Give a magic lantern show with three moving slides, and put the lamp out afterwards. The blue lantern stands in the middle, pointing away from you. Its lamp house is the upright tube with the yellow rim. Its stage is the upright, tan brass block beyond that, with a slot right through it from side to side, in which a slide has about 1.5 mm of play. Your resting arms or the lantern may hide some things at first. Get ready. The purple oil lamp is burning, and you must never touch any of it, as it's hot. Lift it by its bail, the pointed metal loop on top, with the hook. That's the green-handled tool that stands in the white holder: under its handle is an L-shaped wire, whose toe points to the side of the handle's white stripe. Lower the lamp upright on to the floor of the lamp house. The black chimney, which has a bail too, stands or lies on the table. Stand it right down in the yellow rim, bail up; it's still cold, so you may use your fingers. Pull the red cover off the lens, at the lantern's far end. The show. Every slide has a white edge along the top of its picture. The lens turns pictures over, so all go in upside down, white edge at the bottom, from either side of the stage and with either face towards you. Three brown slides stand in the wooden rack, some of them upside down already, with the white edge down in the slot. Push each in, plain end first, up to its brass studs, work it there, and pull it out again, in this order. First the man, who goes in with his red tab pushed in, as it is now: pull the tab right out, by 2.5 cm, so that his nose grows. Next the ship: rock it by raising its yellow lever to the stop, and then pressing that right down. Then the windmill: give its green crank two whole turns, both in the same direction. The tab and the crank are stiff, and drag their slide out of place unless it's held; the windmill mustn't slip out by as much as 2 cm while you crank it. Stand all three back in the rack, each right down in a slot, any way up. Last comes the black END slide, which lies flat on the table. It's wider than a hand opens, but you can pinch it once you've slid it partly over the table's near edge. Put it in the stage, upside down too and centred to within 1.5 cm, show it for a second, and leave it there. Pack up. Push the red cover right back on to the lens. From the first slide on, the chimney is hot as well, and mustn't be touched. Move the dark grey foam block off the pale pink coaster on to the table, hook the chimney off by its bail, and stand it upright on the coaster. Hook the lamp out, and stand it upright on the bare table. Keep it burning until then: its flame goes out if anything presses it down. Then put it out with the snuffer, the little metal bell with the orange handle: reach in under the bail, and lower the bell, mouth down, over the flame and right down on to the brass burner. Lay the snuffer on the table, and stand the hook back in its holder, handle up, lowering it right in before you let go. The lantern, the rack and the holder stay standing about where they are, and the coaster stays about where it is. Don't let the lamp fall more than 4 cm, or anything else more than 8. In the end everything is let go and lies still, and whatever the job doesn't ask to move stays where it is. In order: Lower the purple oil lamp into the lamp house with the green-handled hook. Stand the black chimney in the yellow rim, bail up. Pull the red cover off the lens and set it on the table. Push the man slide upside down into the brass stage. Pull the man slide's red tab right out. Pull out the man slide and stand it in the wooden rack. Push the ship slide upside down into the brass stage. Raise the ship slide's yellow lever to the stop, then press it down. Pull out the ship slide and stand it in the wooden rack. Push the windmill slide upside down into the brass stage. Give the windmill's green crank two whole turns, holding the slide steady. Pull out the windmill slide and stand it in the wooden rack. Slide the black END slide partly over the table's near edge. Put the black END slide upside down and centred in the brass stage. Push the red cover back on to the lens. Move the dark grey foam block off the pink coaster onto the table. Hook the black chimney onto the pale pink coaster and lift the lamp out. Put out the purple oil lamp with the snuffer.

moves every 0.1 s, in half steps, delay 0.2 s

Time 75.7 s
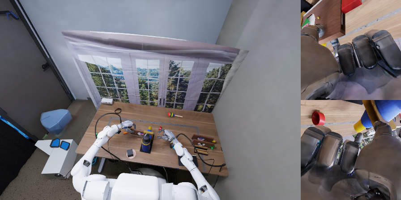C545 R533780408425564517479500402031e602743280 L473784421536593494522498598010e395738316

L517502492
L517502492
L518502494
L516502495
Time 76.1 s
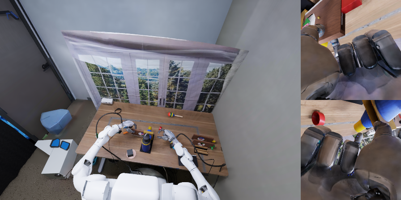C545 R533780408425564517479500402031e602743280 L475783421536593493523498597010e395739317

L517500492
L517500492
L519500492500504496493
L500500500500500500493
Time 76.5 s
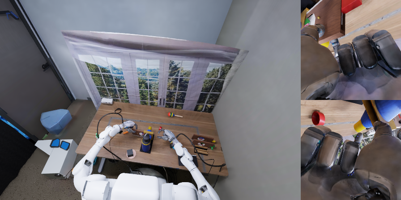C545 R533780408425564517479500402031e602743280 L477783421536593493522499597010e396739317

L500500500500500500493
hold
hold
hold
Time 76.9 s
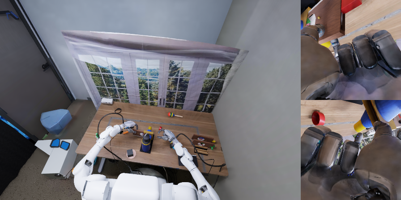C545 R533780408425564517479500402031e602743280 L478783420536593492523499597010e396740317

L496504498500498498493
L492506497500494498493
L492506497
L496504498
L496502500
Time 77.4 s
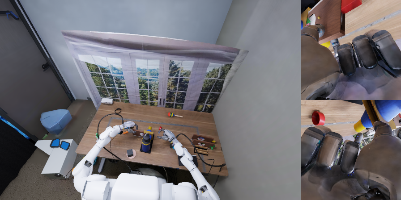C545 R533780408425564517479500402031e602743280 L478784420538592493522498598010e396740316

L496502500
L496502500
L496502500
L496502500
L496502500
L502502500
L510502497
L512502497
L513498489500504498493
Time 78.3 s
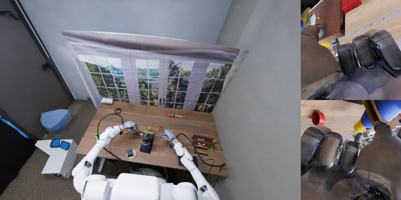C545 R533781408425564517479500402031e602743280 L478784420538592493521498598010e396740316

L516496482500506496493
L518496482
L500500500500500500493
L500500500
